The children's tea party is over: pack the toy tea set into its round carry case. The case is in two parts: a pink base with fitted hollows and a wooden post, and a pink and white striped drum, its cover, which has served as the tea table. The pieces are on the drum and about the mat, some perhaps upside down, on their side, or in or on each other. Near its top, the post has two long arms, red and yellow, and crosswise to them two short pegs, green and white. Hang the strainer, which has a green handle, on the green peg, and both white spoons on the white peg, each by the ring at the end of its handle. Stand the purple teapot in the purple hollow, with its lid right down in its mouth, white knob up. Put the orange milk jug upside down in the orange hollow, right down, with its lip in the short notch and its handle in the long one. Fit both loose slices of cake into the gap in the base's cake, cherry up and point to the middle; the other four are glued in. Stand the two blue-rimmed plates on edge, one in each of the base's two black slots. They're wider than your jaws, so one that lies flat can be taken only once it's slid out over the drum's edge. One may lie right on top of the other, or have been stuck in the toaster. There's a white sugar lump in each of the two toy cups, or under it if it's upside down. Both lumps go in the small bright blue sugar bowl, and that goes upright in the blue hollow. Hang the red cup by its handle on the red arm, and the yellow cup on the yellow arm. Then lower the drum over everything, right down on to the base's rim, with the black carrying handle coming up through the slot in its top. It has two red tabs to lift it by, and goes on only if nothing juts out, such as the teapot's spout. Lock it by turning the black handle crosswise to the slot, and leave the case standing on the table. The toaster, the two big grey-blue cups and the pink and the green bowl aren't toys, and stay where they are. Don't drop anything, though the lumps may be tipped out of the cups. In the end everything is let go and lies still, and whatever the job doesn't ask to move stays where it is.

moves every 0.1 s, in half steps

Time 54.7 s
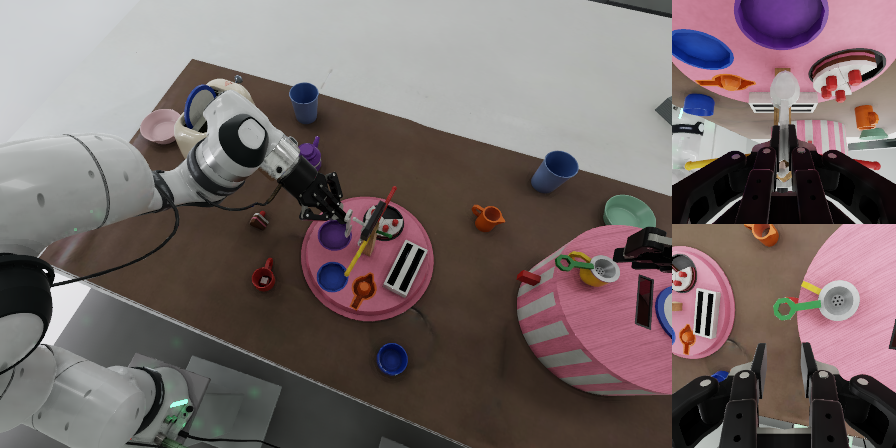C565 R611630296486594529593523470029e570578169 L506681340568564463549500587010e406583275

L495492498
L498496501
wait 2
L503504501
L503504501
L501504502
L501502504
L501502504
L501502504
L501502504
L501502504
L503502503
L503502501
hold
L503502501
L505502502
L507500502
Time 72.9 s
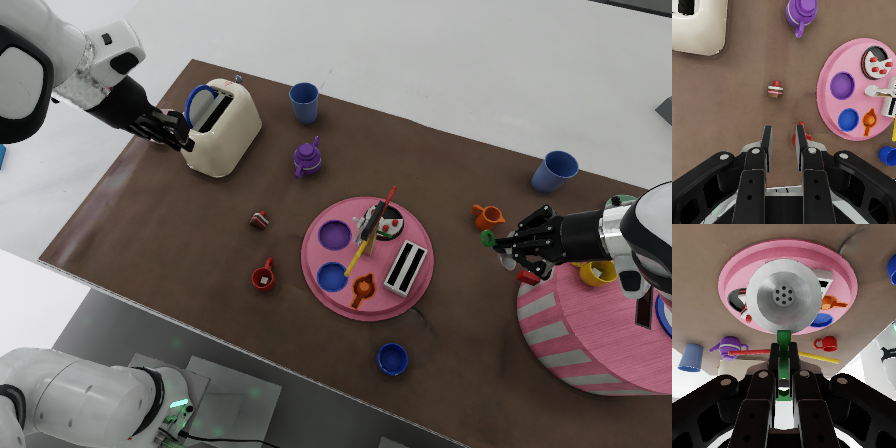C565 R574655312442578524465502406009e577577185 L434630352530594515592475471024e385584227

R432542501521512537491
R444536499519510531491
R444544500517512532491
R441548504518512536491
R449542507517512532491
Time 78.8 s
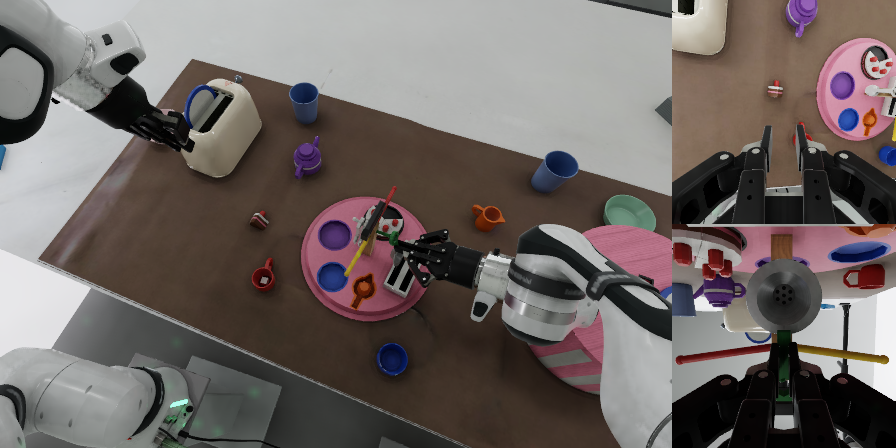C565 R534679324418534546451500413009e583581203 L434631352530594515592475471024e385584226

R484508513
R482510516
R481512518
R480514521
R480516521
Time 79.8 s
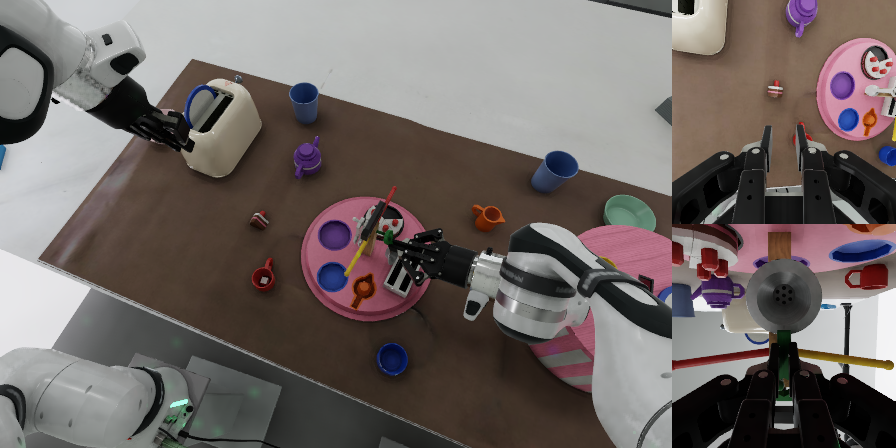C565 R531680325418534546451500413009e583582205 L434631352530594515592475471024e385584226

R488512513
R488512513
R490510513
R495508510
R501504508
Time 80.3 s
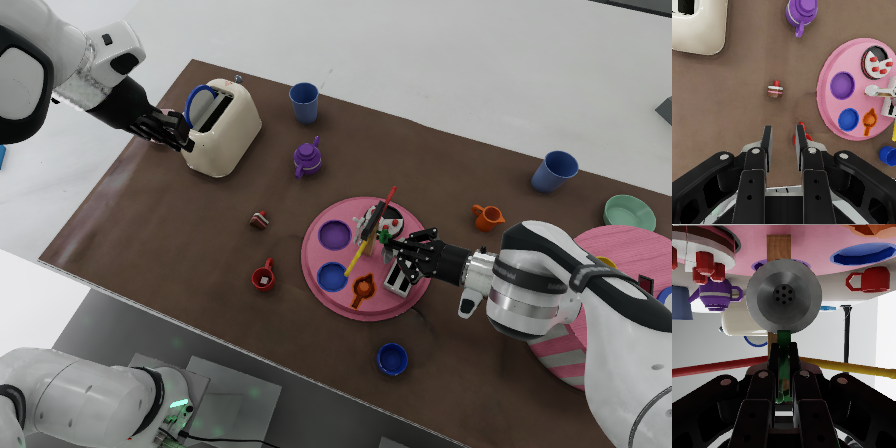C565 R529682326418535546451500413009e583582207 L434631352530594515592475471024e385584226

R505500507
R505498502
R504496500
R504496499
R501496497
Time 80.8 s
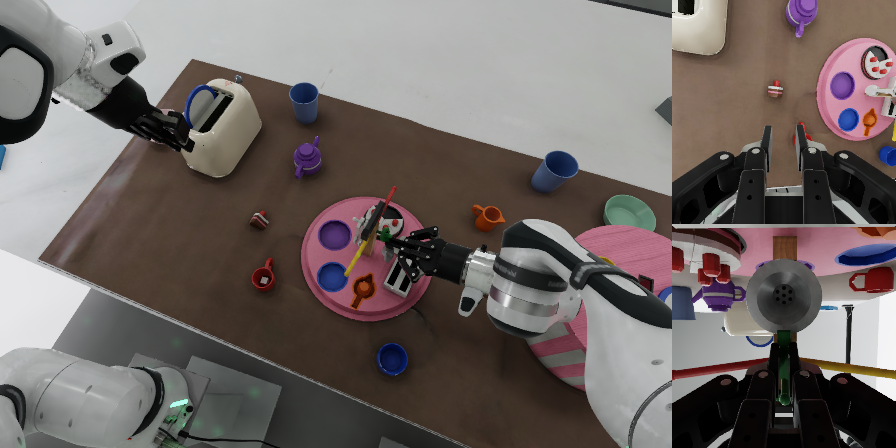C565 R530682327418534547450500413009e584583208 L434631352530594515592475471024e385584226

R500496496
R499496496
R500496496
R500496496
R501496497
R500496496
R500496496
R500496496
R500496496
R500498496
R500500496
R500500496
R500502496
R500502496
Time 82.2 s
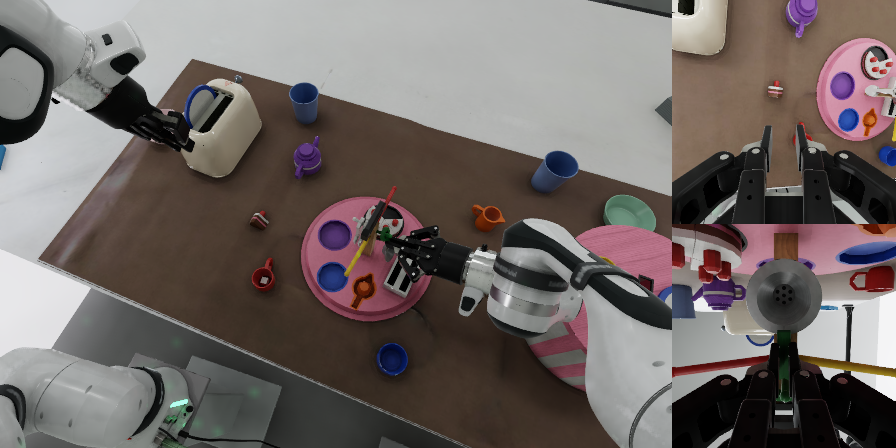C565 R530682327419534547450500413009e584582207 L434631352530594515592475471024e385584226

R500502496500500500514
R500502496500500500514
R500502496500500500514
hold
hold
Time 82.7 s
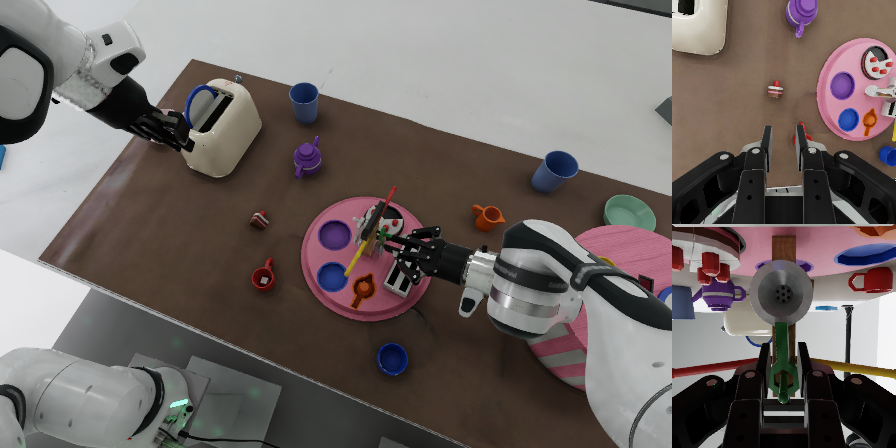C565 R530682326419535547450500413023e584582207 L434631352530594515592475471024e385584226

hold
hold
hold
hold
hold
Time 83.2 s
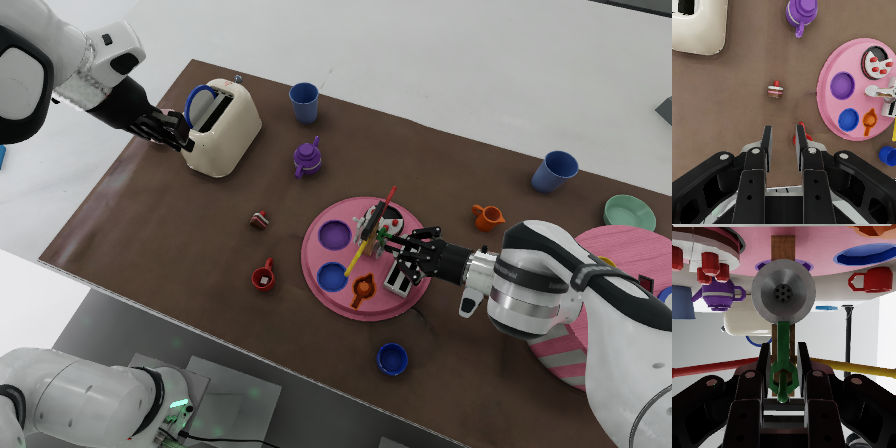C565 R530682326419534547450500413023e583582207 L434631352530594515592475471024e385584226

hold
R504492499 L504512505496502501500
R509484494 L507524508493504503500
R521466487 L516548519483508507500
R531452481 L525570531476512510500
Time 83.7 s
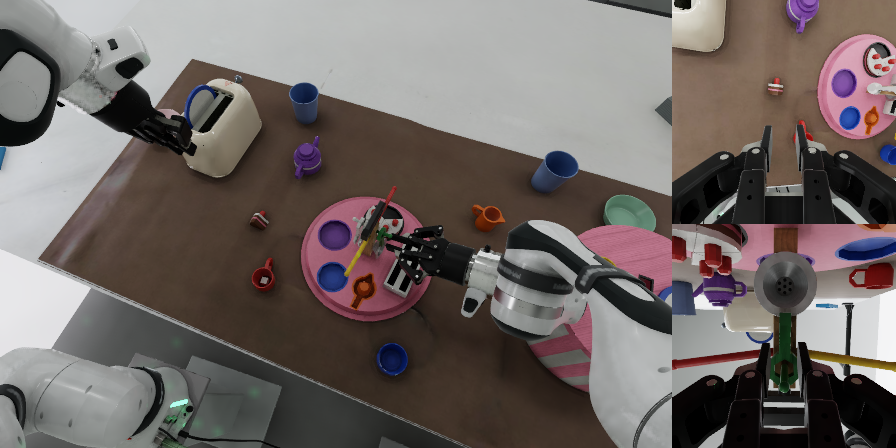C565 R531679326418533547450501413023e583582205 L435634351529595512593475471024e385583228

R532452479497498499500 L527572537472514511500
R537454475499492492500 L532580543468516512500
R542460470501488487500 L534580549467518513500
R545466472500486485500 L534574549467518513500
R549472472503482480500 L536576553465520514500
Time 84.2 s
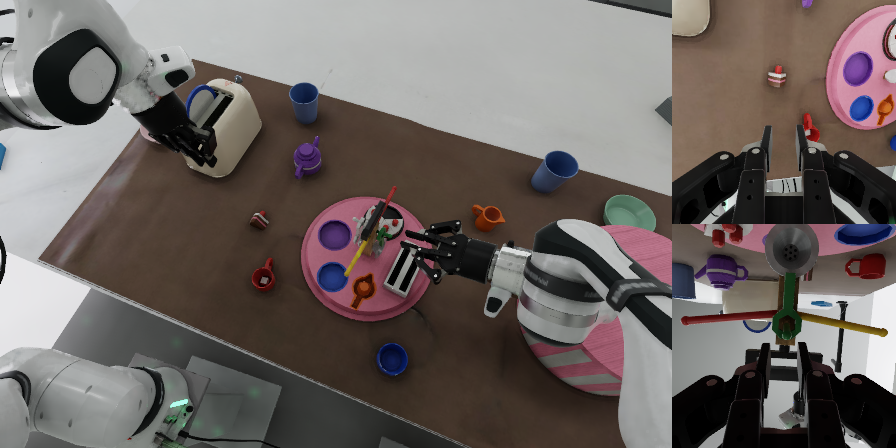C565 R537670323418535545454507411023e581579197 L439649356523597495592476470024e390580244

R554478472505478474500 L538580552463520515500
R551482476507478474500 L535574551465520514500
R555480481509478473500 L536578553465520514500
R556476484510476470500 L536580553463520515500
R553478488511478472500 L532574550465520514500
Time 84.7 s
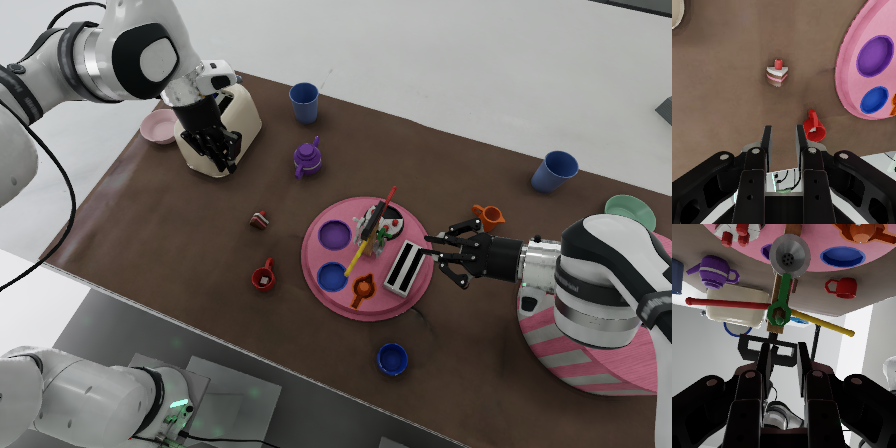C565 R546665318419545537468519407023e580578191 L444663361515595474591477467024e397581266

R554478489510476470500 L533578551465520514500
R556478489512474470500 L533582551465520514500
R555480491512476470500 L532580550466520511500
R559480492512476471500 L533584551464520512500
R560480489512476470500 L534588553465520514500
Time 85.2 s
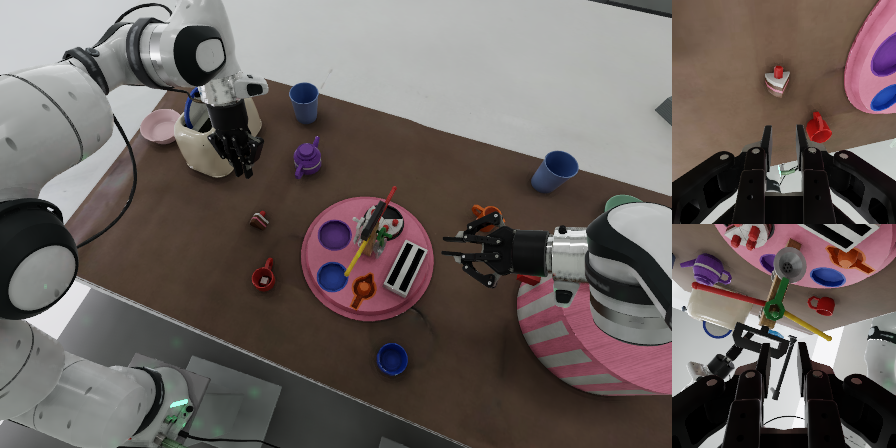C565 R554660315422554530486531406023e579578188 L449677367506589455590476464024e405589288

R558482490512476470500 L531588552467520513500
R564480488513474467500 L530594544468518512500
R570476485514472464500 L528600534468518512500
R561482491512478470500 L520582524476514510500
R565480490512476470500 L512578502483512507500
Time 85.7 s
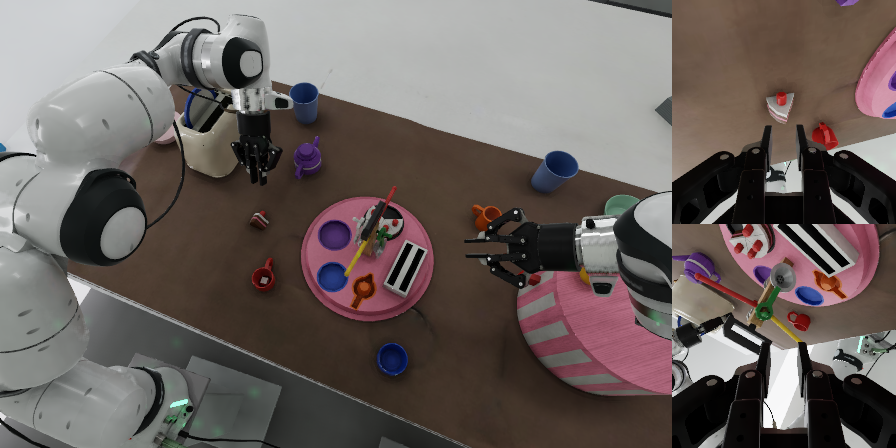C565 R562654311428564525506542409023e578577185 L453692371496581441589476461024e412603306

R568480488512474465500 L503576480489510504500
R561486491510478470500 L499556475493508503500
R567480491511476468500 L495550472496506501500
R573478488514472464500 L493548472498506501500
R582474485516470459500 L493536477497506499500
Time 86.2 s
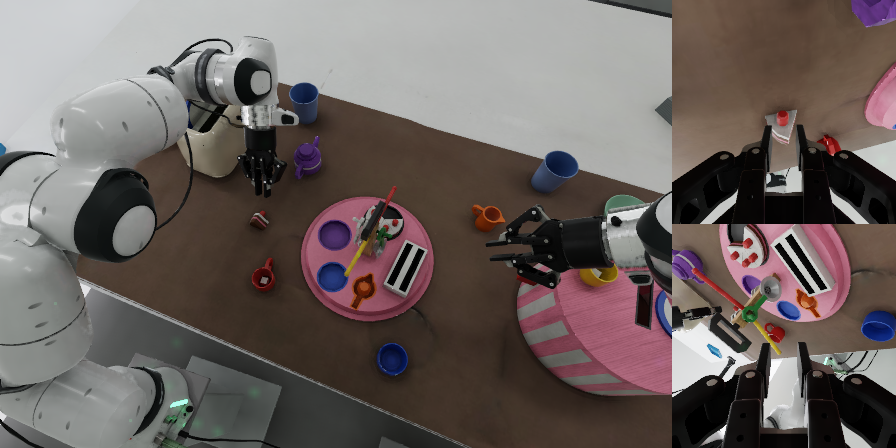C565 R571650308436574521528548417023e577577182 L454702367495579438589476461024e414605308

R588470483517468457500 L493524481497506499500
R591466481517468457500 L495512487499506498500
R591466481517468457500 L496508491
R593466480517468455500 L497506493
R593466480517468455500 L496506495
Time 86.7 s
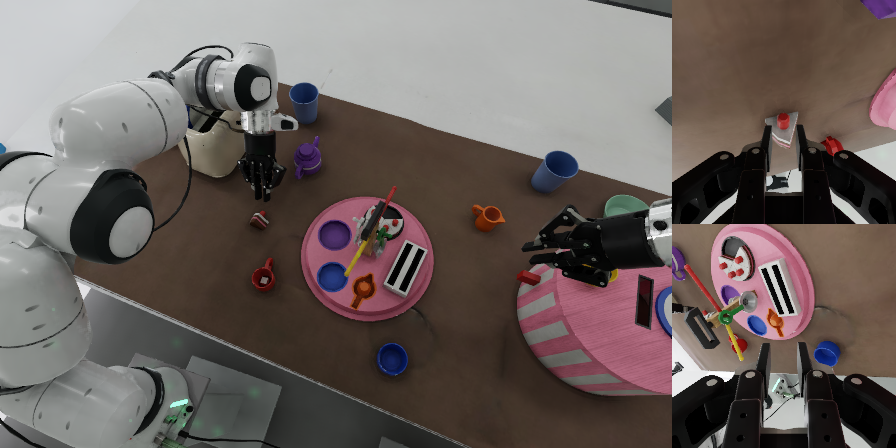C565 R584642304451585520556548433023e575577178 L454703366495578438588475460024e414604307

R595466480518468454500 L497506497
R595464480518468454500 L497506499
R597464479517468455500 L496504501
R594466482515472457500 L497502503
R577476489512480465500 L497500503
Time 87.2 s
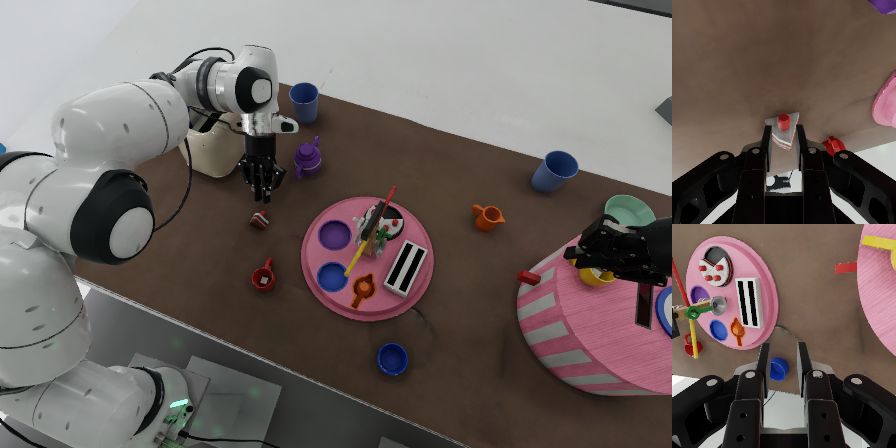C565 R596635299467591524579540453023e572578173 L453704365494578438588474459024e414604307

R572480493510484470500
R568486497510486470500
R566488498508488471500
R562490499507490474500
R558492499506492476500
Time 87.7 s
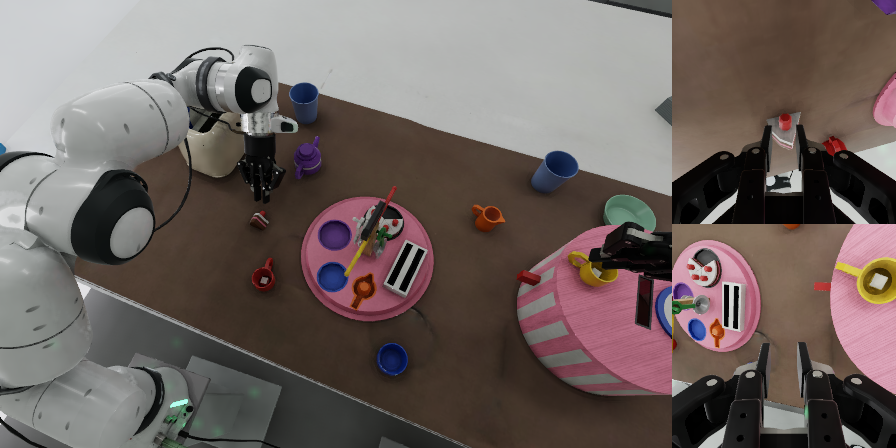C565 R602631297475593527587534465023e571578170 L453704365494578438588475459024e414604307

R549498500503496481500
R548500501502498482500
R547502499502498482500
R549500500503496480500
R551498497503496480500
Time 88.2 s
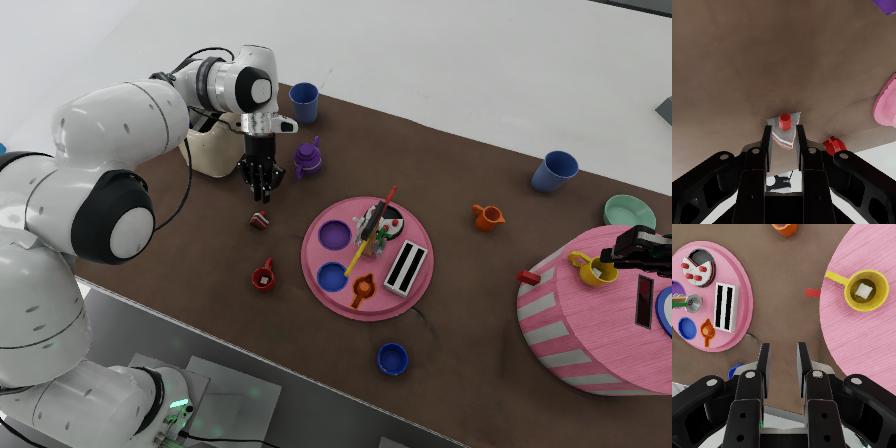C565 R605629296478593529590531470023e571578169 L453704365494578438588475459024e414604307

R547500499503498481500
R540502499500500485500
R537506501499502487500
R535510501499502487500
R535510501499504487500
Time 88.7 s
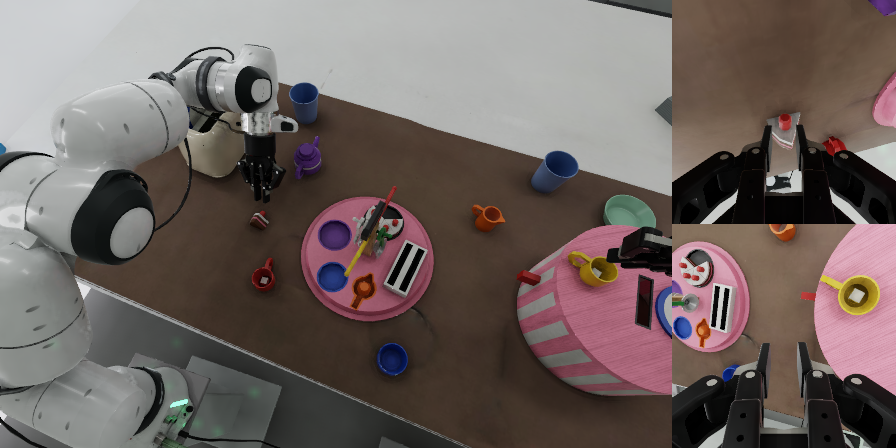C565 R607628296480593530592529472023e570578168 L453704366494579438588475459024e414604307

R535510501499504487500
R526510500498504490500
R515506500498502494500
R505504502
R501502504
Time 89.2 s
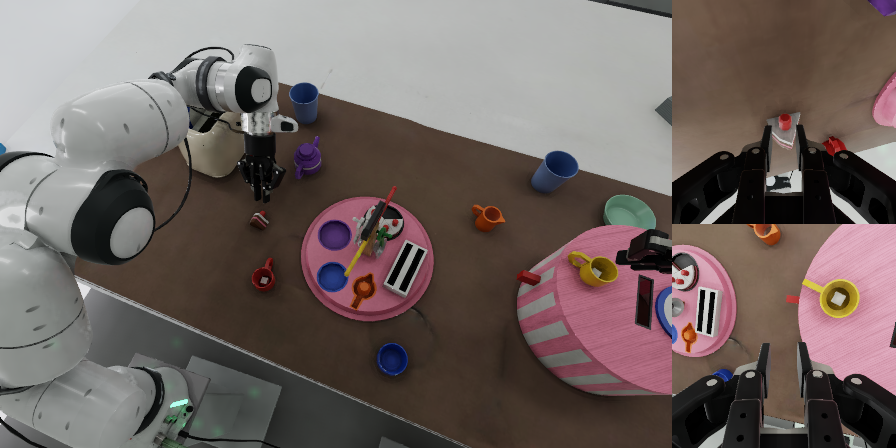C565 R611629296485594530593524471023e570578168 L453704366494579438588475459024e414604307

R500500504
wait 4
L500508494
L499518486
L498524479
L499530475
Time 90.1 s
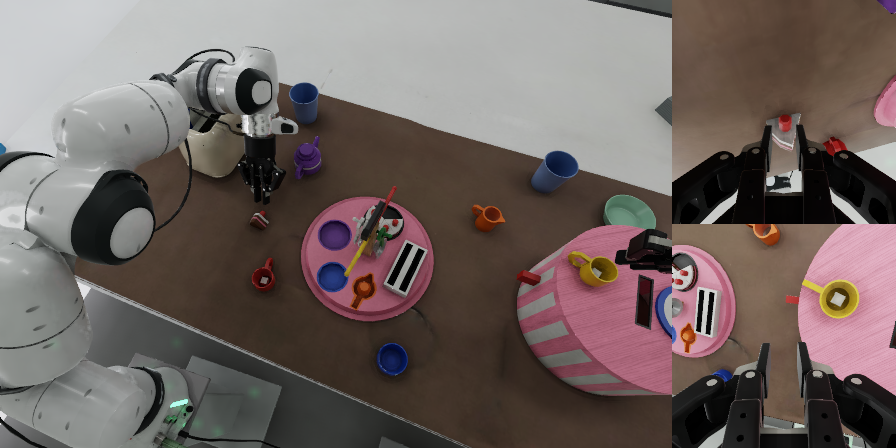C565 R611630296485594530593524471023e570578168 L453705364493578438588475459024e414604307

L499530475
L497526475
L498518479
L499516481
L499516481
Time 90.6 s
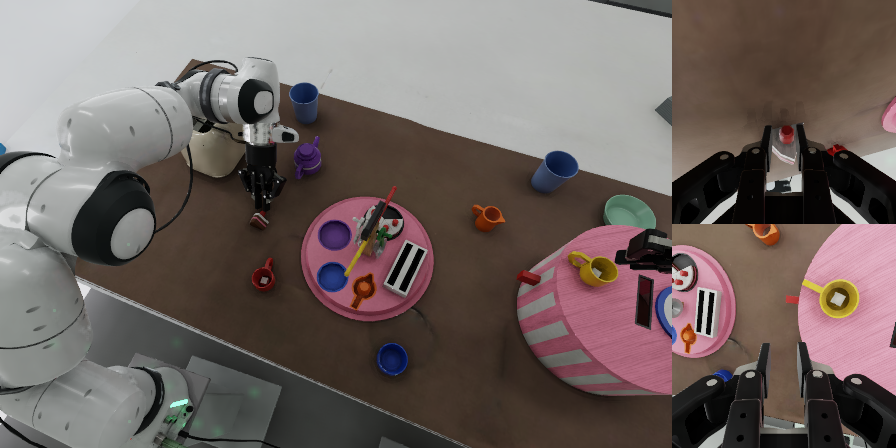C565 R611630296485594530592524470023e570578168 L453709362493578437588475459024e414604307

L500514483
L500510483
L501504487
L502502488
L500500489
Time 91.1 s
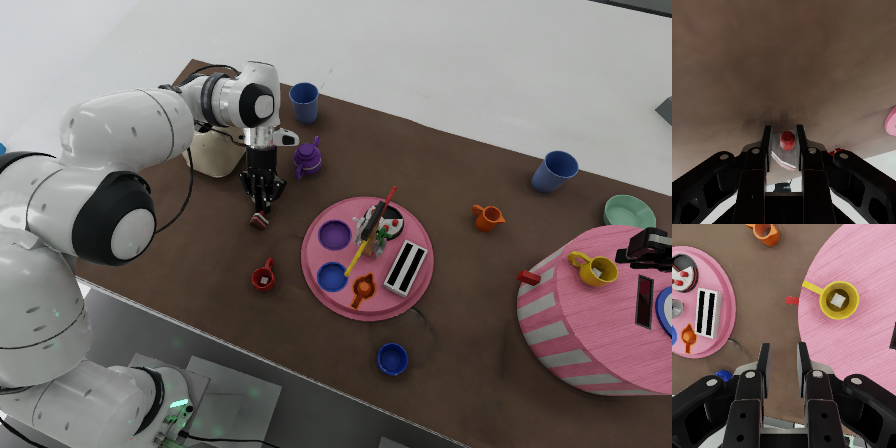C565 R611629296485594530592524470023e570578169 L453711361493578438588475459024e414604307

L500500489
L500498489
L501498491
L502498493
L503498497
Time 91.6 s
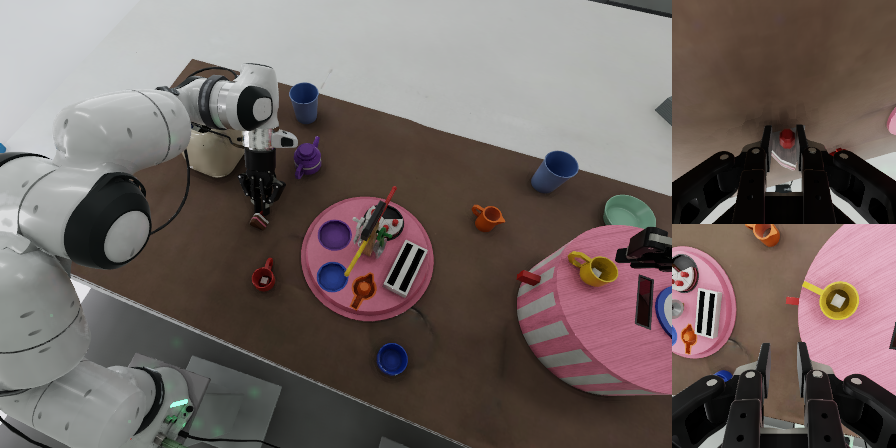C565 R611629296485594530592524470023e570578169 L452711360493579438588475459024e414602305

L504500499
L504500500
L503502503
L503502503
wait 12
L503500501498500501476
L503500501498500501476
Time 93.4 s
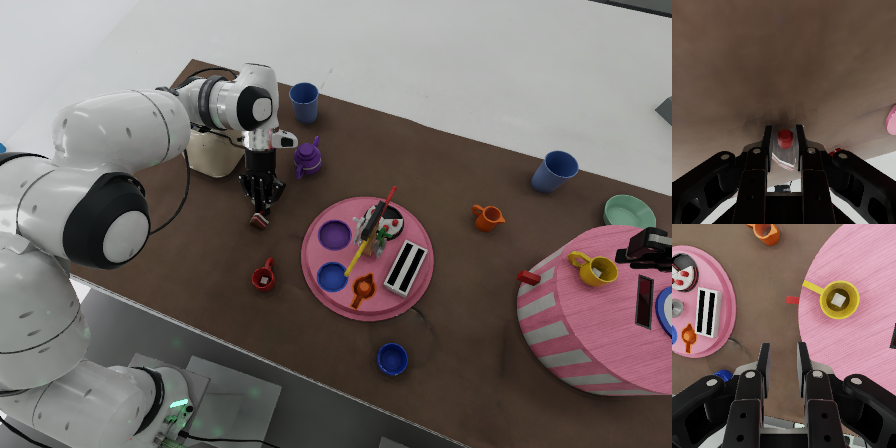C565 R611629296485594529592524470023e570578169 L453711360494579438588475459019e414602305

L503500501498500501478
L500500500498500501486
L499500498498500501487
L499500498499500503487
hold
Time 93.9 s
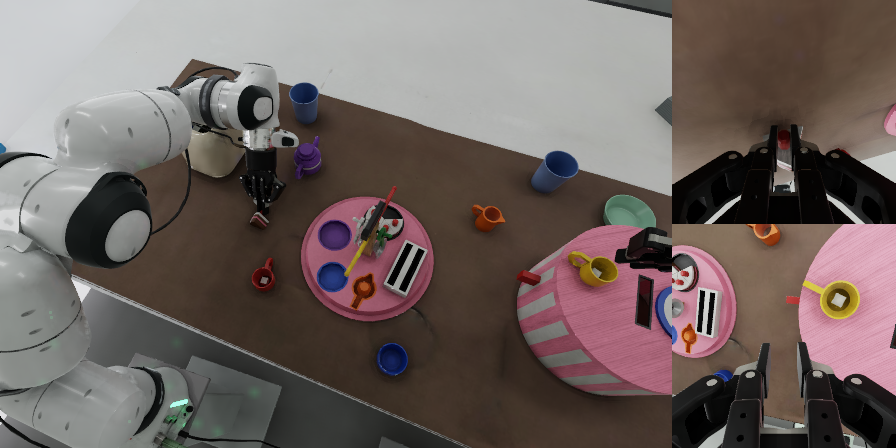C565 R611629296485594529592524471023e570578169 L453711360494578438588475459014e414603306

hold
hold
hold
hold
hold
hold
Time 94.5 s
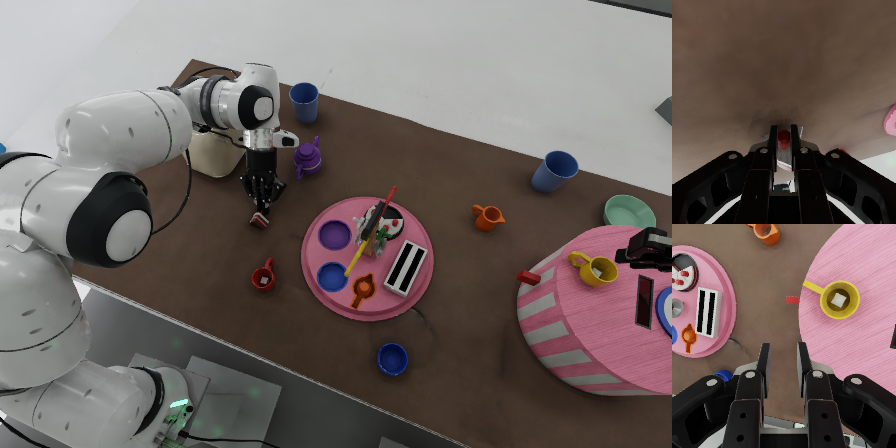C565 R611629296485594529592524471023e570578169 L453711360494578438588475459014e414603306

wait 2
L497482499
L497464499
L513454501505508490490
L529446502509514479490
L545450499512524470490
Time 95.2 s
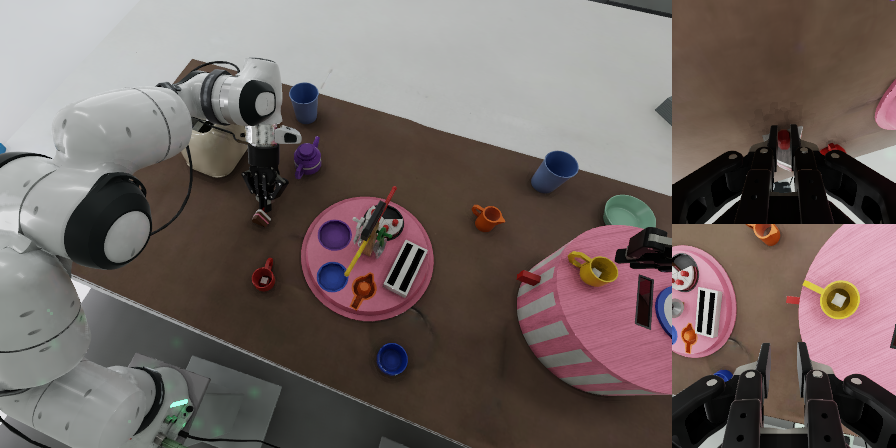C565 R611629296485594529592524471023e570578169 L456707361494579439585472456014e414602305

L556454495514528460490
L563462497515530456490
L563468497517530455490
L558470494517532455490
L557472492516532453490
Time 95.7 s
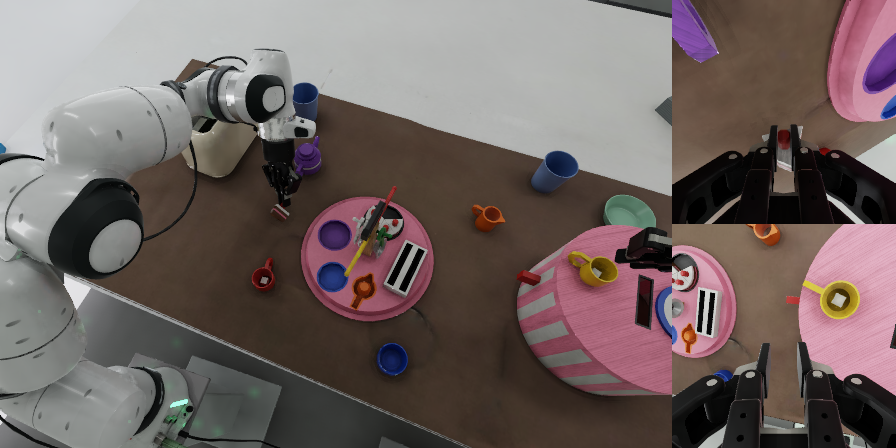C565 R611629296485594529592524471023e570578169 L469702362503584445566457438014e414600302

L555470491516532453490
L555470491518530452490
L553470492518530454490
L552470490518530454490
L552470490518532454490
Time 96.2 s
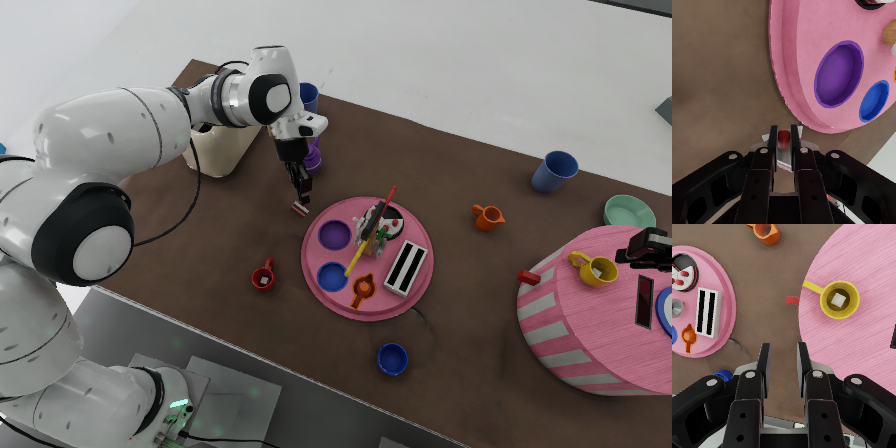C565 R611629296485594529592524470023e570578169 L482698362516585451539449423014e413598300

L550472491518532454490
L550472491518532454490
L551472493517530455490
L551472493517530455490
L550472495518530454490
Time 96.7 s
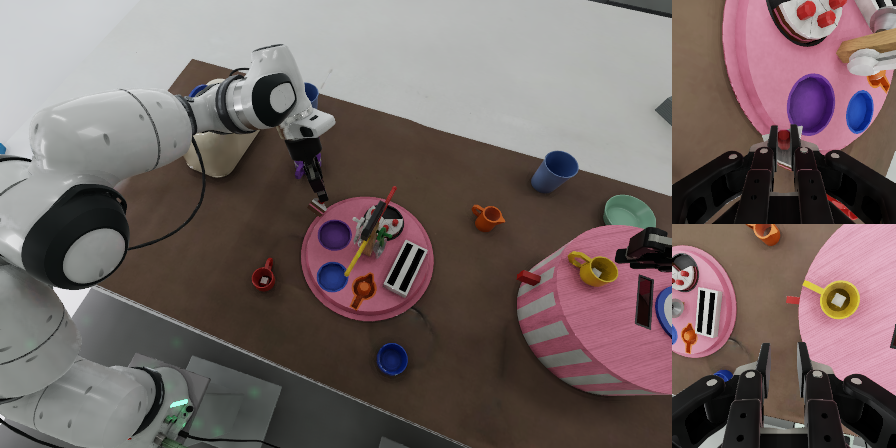C565 R611629296485594529592524470023e570578169 L495695362530583453508448415014e413597299

L552472497519530456490
L553474498519530456490
L556476500519530456490
L558478501518530454490
L562480504518530454490
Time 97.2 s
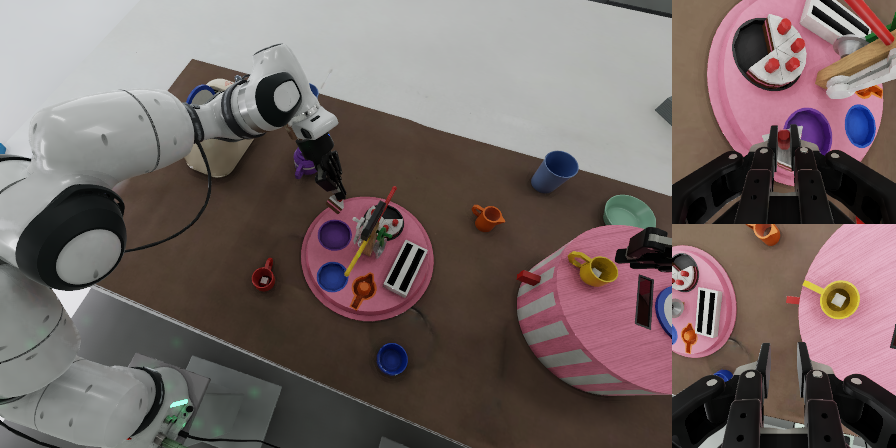C565 R611629296485594529592524470023e570578169 L506690360541578453478459412014e413597300

L563482507518530452490
L566480510518532452490
L570478513516532453490
L573476516516530453490
L575476516516530453490
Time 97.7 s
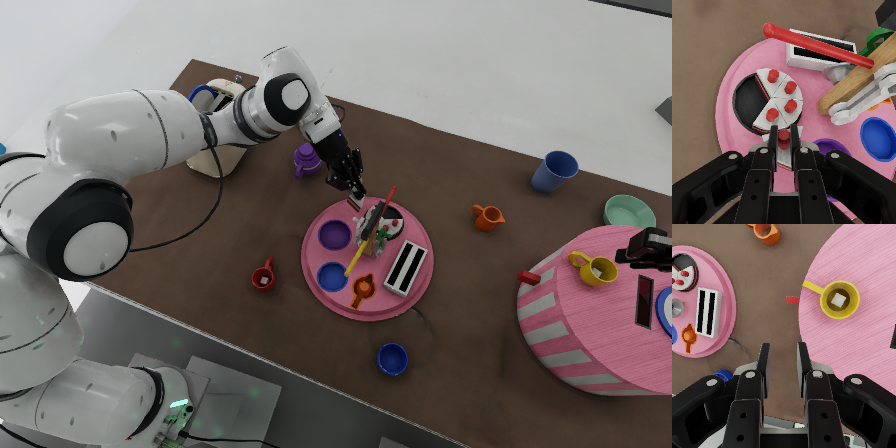C565 R611629296485594529592524470023e570578169 L517687360551570450451476416014e413601303

L575476516516530453490
L572476514516530453490
L555480513511522463490
L541496512508516471490
L530506510506512476490
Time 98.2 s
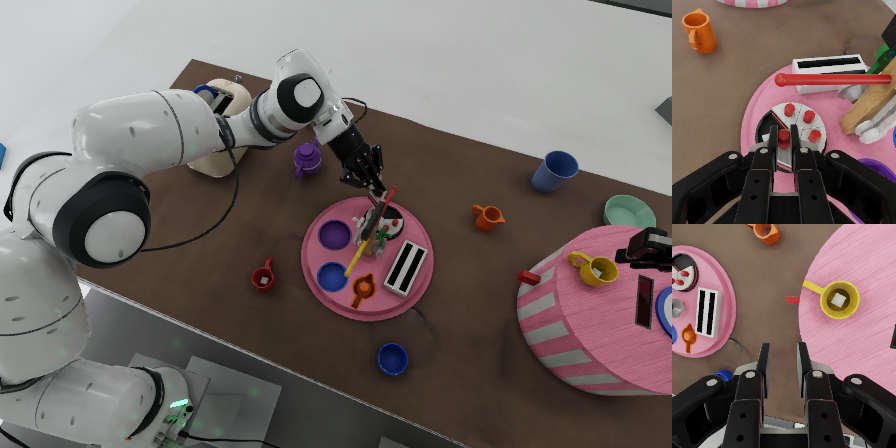C565 R611629296485594529592524470023e570578169 L528686360557562446436493424014e415607309

L524512506506510478490
L519508505506508483490
L514506507505504485490
L512506508505502490490
L510506509503500490490
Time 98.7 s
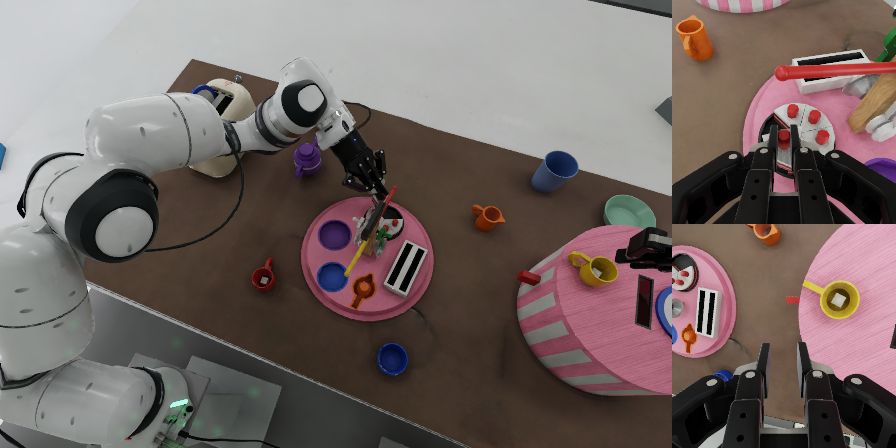C565 R611629296485594529592524470023e570578169 L530690360557560444432496427014e416610312

L508508510503500492490
L508512510505500491490
L508510510505500491490
L508504510505498491490
L507500508505498491490
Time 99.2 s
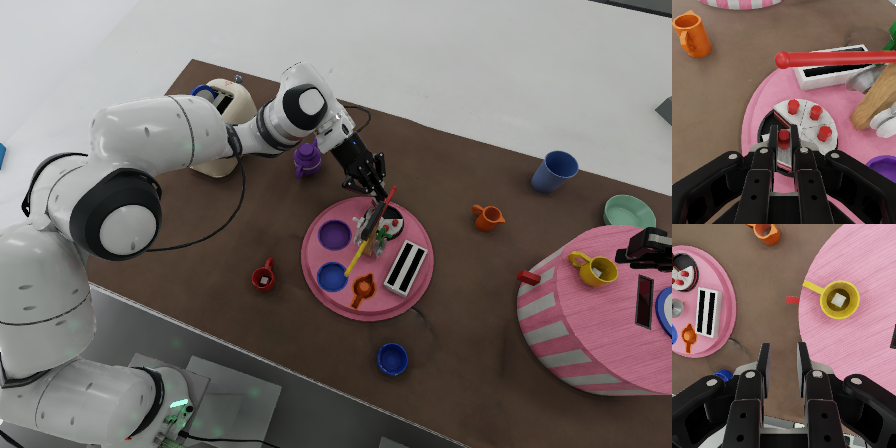C565 R611629296485594529592524470023e570578169 L530692360558559444432497427014e416611312

L507496508506498493490
L507494508506500493490
L507494506504500494490
L506494504504500494490
L503496503
